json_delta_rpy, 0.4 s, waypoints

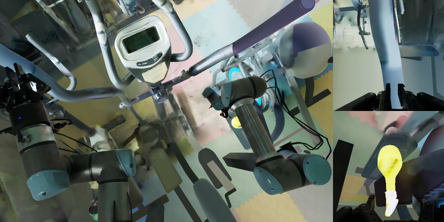R 341 -511 424, -71 -41 -57, 48 -88 4, 70. L 729 298 1555, 99 -9 -9, 9 100 0, 18. Camera 359 74 2074, 16 -10 -98, -52 -85 0

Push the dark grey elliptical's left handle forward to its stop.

{"right": {"position": {"x": 0.1, "y": 0.0, "z": 0.0}, "rotation": {"roll": 0.0, "pitch": 0.0, "yaw": 0.1}}, "left": {"position": {"x": -2.1, "y": 0.0, "z": 0.0}, "rotation": {"roll": 0.1, "pitch": 0.1, "yaw": 0.1}}}
